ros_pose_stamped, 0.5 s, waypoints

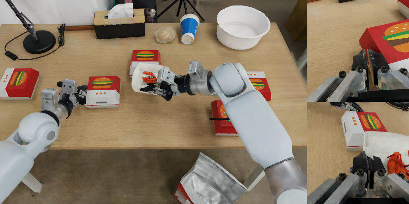R 663 -8 118, 29 83 -47, 95 -23 19, 3. L 733 209 57, 87 -22 -44, -25 -97 0, 3. Camera 151 -33 761, 58 -1 -82, -3 -100 -1
right_pose: {position: {x: 0.6631, y: -0.0077, z: 0.1176}, orientation: {x: -0.640, y: -0.569, z: -0.451, w: 0.251}}
right_gripper: {position: 0.0030}
left_pose: {position: {x: 0.7329, y: 0.2088, z: 0.0571}, orientation: {x: 0.842, y: -0.106, z: 0.525, w: 0.064}}
left_gripper: {position: 0.0029}

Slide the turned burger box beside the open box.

right_pose: {position: {x: 0.6629, y: 0.0088, z: 0.0587}, orientation: {x: -0.578, y: -0.631, z: -0.425, w: 0.295}}
right_gripper: {position: 0.0014}
left_pose: {position: {x: 0.7352, y: 0.1957, z: 0.0735}, orientation: {x: 0.833, y: -0.119, z: 0.536, w: 0.074}}
